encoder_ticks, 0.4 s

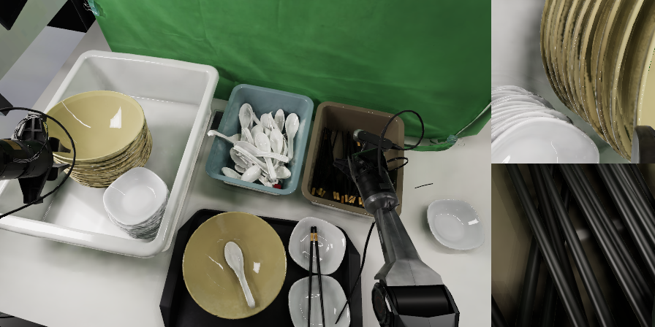R joints 16 143 -127 -21 57 44, 573 -201 34, 40 -19 -90, -25 -96 9, 11. L joints 20 78 -80 -2 66 -86, 332 402 272, 48 16 -86, 85 14 50, 21. Camera 143 -7 774, 46 13 -88, 25 -97 -1
2225,3679,606,1812,2702,2546,11,2270,2937,1136,2026,2797,1071,21

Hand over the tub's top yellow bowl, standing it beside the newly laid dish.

2223,3675,604,1818,2706,2547,6,2270,2937,1136,2026,2797,1071,22
